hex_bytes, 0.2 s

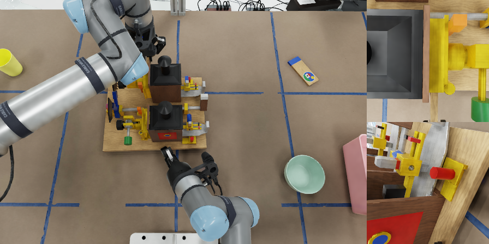R -54 750 179, -39 60 70, 29 80 -52, 1. L -115 673 481, 0 100 0, -100 0 -5, 18. Camera 796, 1 94 35, 100 -1 0

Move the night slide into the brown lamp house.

7FB814831809804805FCE7C67F27D08007FC81DCB1
